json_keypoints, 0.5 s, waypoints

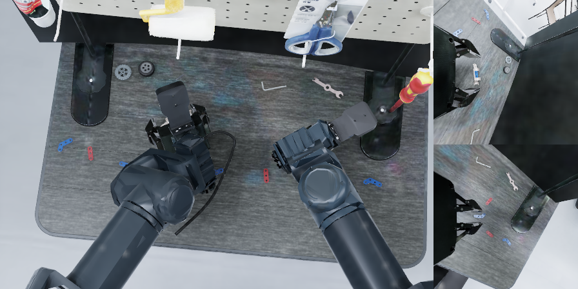R 543 -145 52, 14 -22 -97, -84 -54 0, 27. L 595 127 63, 57 28 -77, 44 -90 0, 75. Camera 258 17 1245, 24 2 -97, 9 -100 0
{"right": {"points": [525.9, -118.4, 168.0, 562.2, -132.5, 52.1, 522.8, -157.5, 52.2]}, "left": {"points": [526.1, 93.4, 155.4, 615.6, 84.0, 62.9, 574.3, 169.0, 62.7]}}

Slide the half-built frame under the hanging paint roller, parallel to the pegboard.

{"right": {"points": [525.7, -117.6, 167.7, 561.6, -132.1, 51.9, 523.1, -156.6, 52.0]}, "left": {"points": [532.1, 93.1, 136.0, 619.8, 87.8, 43.7, 581.9, 165.2, 43.5]}}
